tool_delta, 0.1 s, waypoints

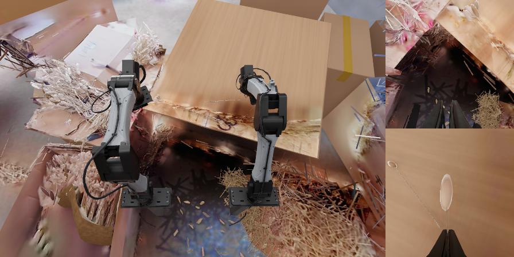R 370 898 668, 65 72 24, 11 23 -97, 2. L -205 737 513, -2 93 37, 90 -14 40, 8. Camera 1455, 1 88 47, 100 -1 0

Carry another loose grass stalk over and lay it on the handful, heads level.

R451470437535488467498 L500500500500500500501
